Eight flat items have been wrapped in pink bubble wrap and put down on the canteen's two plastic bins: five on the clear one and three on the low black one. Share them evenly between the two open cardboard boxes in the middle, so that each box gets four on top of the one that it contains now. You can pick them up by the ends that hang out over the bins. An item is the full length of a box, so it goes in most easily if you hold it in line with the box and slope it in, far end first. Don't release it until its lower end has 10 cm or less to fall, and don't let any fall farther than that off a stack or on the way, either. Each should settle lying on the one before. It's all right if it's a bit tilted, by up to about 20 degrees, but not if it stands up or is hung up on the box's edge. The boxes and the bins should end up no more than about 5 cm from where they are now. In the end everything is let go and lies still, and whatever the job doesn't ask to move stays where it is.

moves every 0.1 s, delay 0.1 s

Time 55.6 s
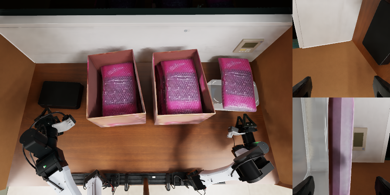C571 R637732303491499600498400499062 L394679294468542585515591461062

R498509498498501504500
R498509498498501504500
R498509498498501503500
R498508498498501503500
R497507498498501503500
R498506498
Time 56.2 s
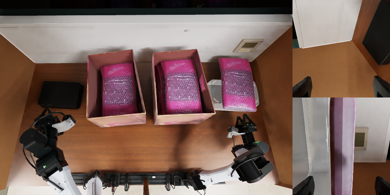C571 R636733302491501600501400501062 L394679294468542585515591461062

R499503499
hold
hold
hold
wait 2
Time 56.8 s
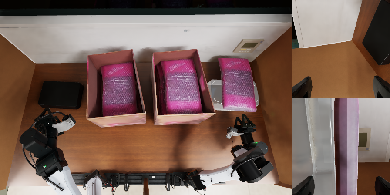C571 R636734302491501600502400501062 L394679294468542585515591461062

R503499509501501499500
R505498519501503499500
R505496530
R502492541501500499500
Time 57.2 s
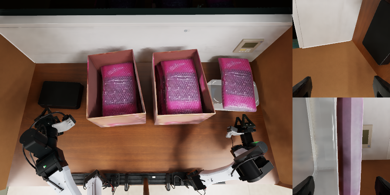C571 R637735305494502600503400502062 L394679294468542585515591461062

R501490540
R501491535
R501492527501499498500
R501493522
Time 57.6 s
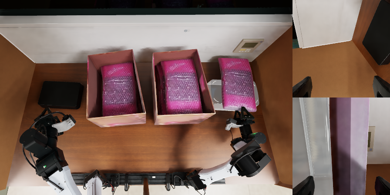C571 R637735315493503600504400503062 L394679294468542585515591461062

R500493515502499498500
R500494511502499497500
R499495508502498498460
R499493508502498498460
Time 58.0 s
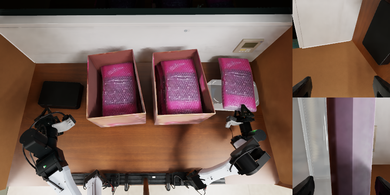C571 R638734317494502600503400503041 L394679294468542585515591461062

R498493508502498498460
R498496507501498499469
R498496507501499499470
R498496505501499499470
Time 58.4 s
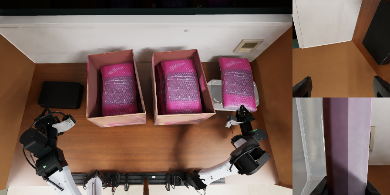C571 R638734318493502600502400502030 L394679294468542585515591461062

R498496503501499499470
R499487502
R499477501
R499456500
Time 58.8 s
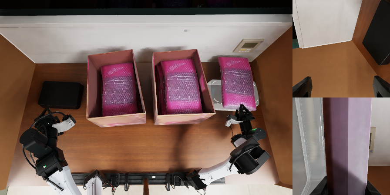C571 R638733319493503600504400504030 L394679294468542585515591461062

R498435499
R498427498503499497490
R500423499506500493490
R501432499509500490490
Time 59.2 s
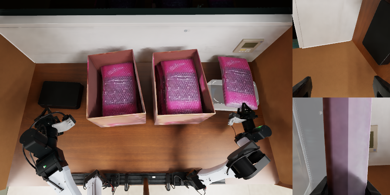C571 R638726319493508599512401509030 L394679294468542585515591461062

R500443499509500489490
R499456498508499491490
R499461498507499492490
R499461497507499492490
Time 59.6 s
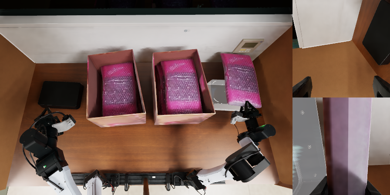C571 R638721319493507600510401507030 L394679294468542585515591461062

R499461497507499492490
R499463498506499492490
R499469498505499493490
R499482498503500496490
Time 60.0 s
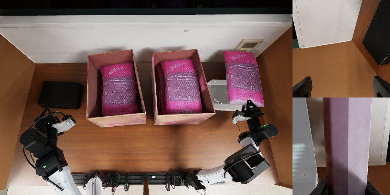C571 R638713320493502600503400502030 L394679294468542585515591461062

R500497498
R502506499
R502507499
R502507499
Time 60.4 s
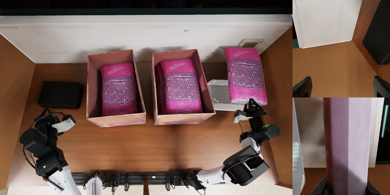C571 R638710319492501600501400501030 L394679294468542585515591461062

R501507500
R501507500
R501506500
R501506499
R500506500
R500505500
R500505500
R495496499
R490487498
R479464495
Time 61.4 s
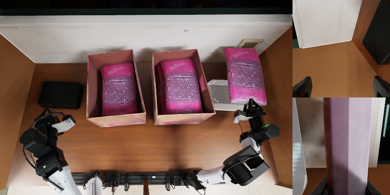C571 R637712319492503600505400504030 L394679294468542585515591461062

R469438493502499497490
R456419493505498493490
R447415492506497492490
R437432491505498494490
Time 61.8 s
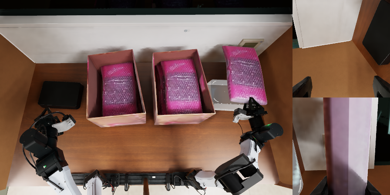C571 R627693317492504600506400505030 L394679294468542585515591461062

R433450489504498496490
R430470488503499497490
R431483487
R431491487
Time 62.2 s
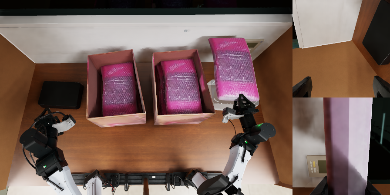C571 R601681314486502599502400503030 L394679294468542585515591461062

R433494487502503499490
R436494487502504499490
R438494488502505499490
R440494488503506499490
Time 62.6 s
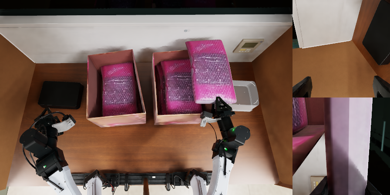C571 R574681311482504598502400504030 L394679294468542585515591461062

R441493488503507499490
R442494488503507499490
R444493488503508499490
R444494488503508499490
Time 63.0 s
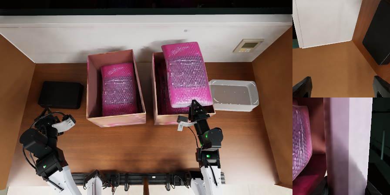C571 R546681307476504597500400504030 L394679294468542585515591461062

R444494488503508499490
R443495489503507500490
R441495492503506500490
R438494493502506499490
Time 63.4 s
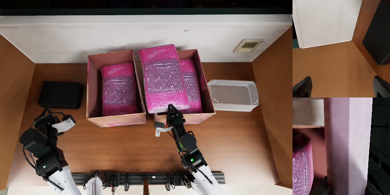C571 R516685301470505595497400505030 L394679294468542585515591461062

R436488493503505500490
R435478492505504502490
R434475491506503503490
R433477491504503505490
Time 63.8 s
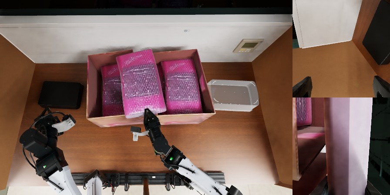C571 R493685298467505594496400503030 L394679294468542585515591461062

R431482491502502505490
R441484495495503505490
R452484499490503506490
R469482505485505507490
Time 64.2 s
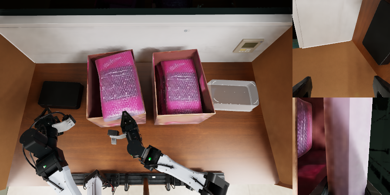C571 R469686296464515592489401512030 L394679294468542585515591461062

R479479511482507508490
R483480519481508507490
R481481526480508508490
R483485533483507507490
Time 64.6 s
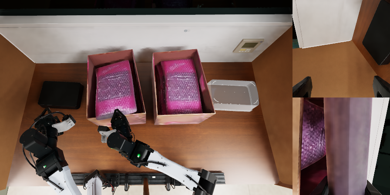C571 R463685300471540587485408537030 L394679294468542585515591461062

R487489538486508506490
R492489533491507505490
R496492526495506504490
R497497516498504502490
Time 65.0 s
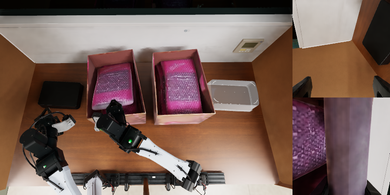C571 R461683308474549583489413548030 L394679294468542585515591461062

R498500510499503501490
R499500507500503501532
R499500507500503501532
R499501506500503500525
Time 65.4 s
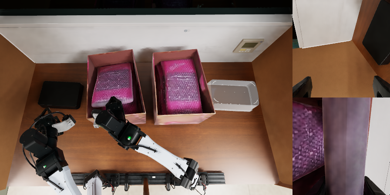C571 R461682309474549583491413549060 L394679294468542585515591461062

R499503506
R500505505
R501505504
R502503503
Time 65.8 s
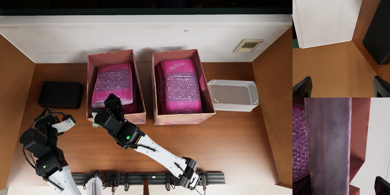C571 R460683310475550583492413549061 L394679294468542585515591461062

R502500502
hold
hold
hold
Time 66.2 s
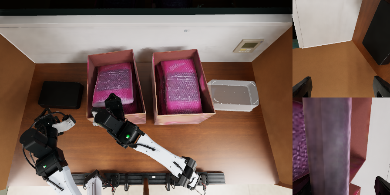C571 R461683311476549584492413549061 L394679294468542585515591461062

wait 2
R504495492501501501500
R509489484501502501500
R524483473505505500500
R538475463508507501500
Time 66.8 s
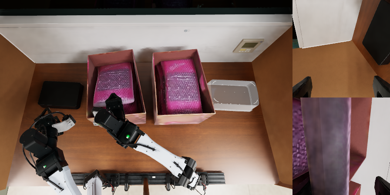C571 R464684308481549585491413549061 L394679294468542585515591461062

R558470458514510503500
R573469462519514506500
R579482466518515503500
R574498468515514499500
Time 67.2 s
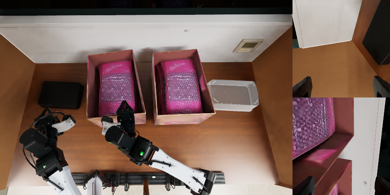C571 R482672297487532594505405532061 L394679294468542585515591461062

R553509474510510496500
R537512479506506495500
R520511486503502495500
R509511491501500495500
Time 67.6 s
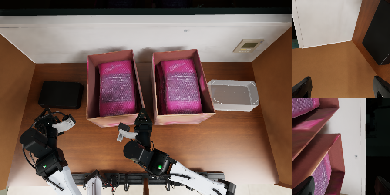C571 R496672291497522598509403522061 L394679294468542585515591461062

R503510493500498495500
R501511493499497495500
R500512493499497495500
R500511493499497496500
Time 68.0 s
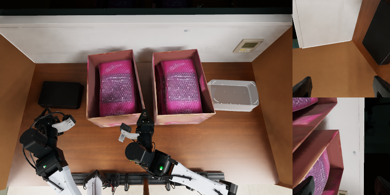C571 R497672291498521598508403521061 L394679294468542585515591461062

R499508495499498497500
R500504497
R500502498
R500502499
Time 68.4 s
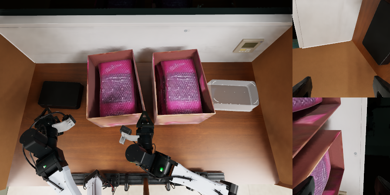C571 R497674289497522598506403522061 L394679294468542585515591461062

hold
hold
hold
hold
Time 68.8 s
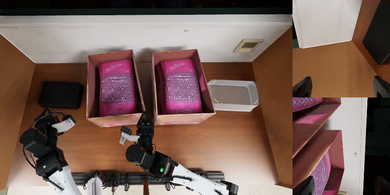C571 R497674289497522598505403522061 L394679294468542585515591461062

hold
hold
hold
hold
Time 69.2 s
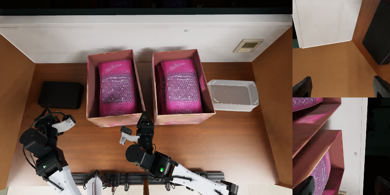C571 R497674289497522598505403522061 L394679294468542585515591461062

hold
hold
hold
hold
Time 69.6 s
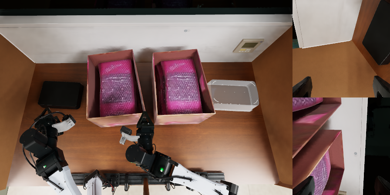C571 R497674289497522598505403522061 L394679294468542585515591461062

done
